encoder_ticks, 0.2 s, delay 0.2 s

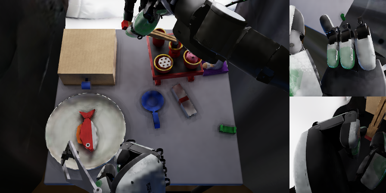R joints 0 -80 75 -52 -30 13, 539 31 210, -13 90 -41, -99 -15 -1, 15, tips 37 90 72, 38 50 77, 11 74 12, 24 73 -4, 37 72 -19. L joints 29 -65 8 95 50 26, 261 40 130, 14 5 -99, 42 -91 1, 34, tips 50 -104 60, 49 -45 64, 29 -76 1, 46 -71 -7, 57 -73 -27. Camera 149 0 702, 41 0 -91, 0 -100 0
2049,1139,2905,1452,1708,2201,15,37,90,72,38,50,77,11,74,12,24,73,-4,37,72,-19,2377,1310,2145,3126,2621,2348,34,50,-104,60,49,-45,64,29,-76,1,46,-71,-7,57,-73,-27

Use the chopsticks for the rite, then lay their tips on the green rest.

2027,1135,2910,1429,1725,2222,0,37,91,72,38,50,77,11,74,12,24,73,-4,37,72,-19,2377,1310,2145,3126,2621,2348,40,50,-104,60,49,-45,64,29,-76,1,46,-71,-7,57,-73,-27
